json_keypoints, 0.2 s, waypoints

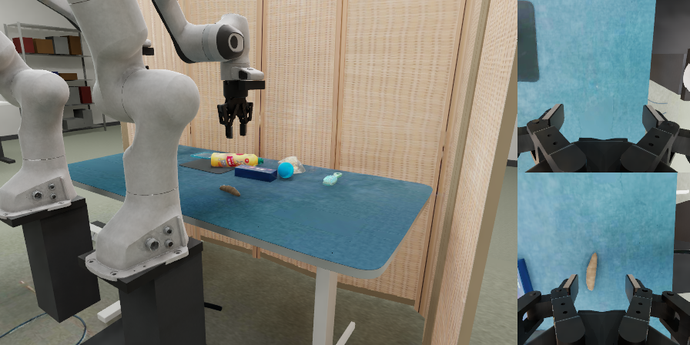R 375 -187 219, 0 -1 -100, -100 7 0, 52. L 332 252 322, 0 -2 -100, -100 -1 0, 85. Camera -459 -858 400, 79 55 -28, 58 -82 0
{"right": {"points": [375.5, -186.5, 339.0, 411.2, -189.6, 218.9, 338.9, -184.8, 219.2]}, "left": {"points": [332.1, 254.0, 441.9, 279.4, 251.5, 322.0, 384.4, 252.4, 321.8]}}

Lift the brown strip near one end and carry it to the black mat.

{"right": {"points": [390.2, -169.2, 285.4, 426.2, -174.0, 165.3, 353.6, -166.0, 165.5]}}
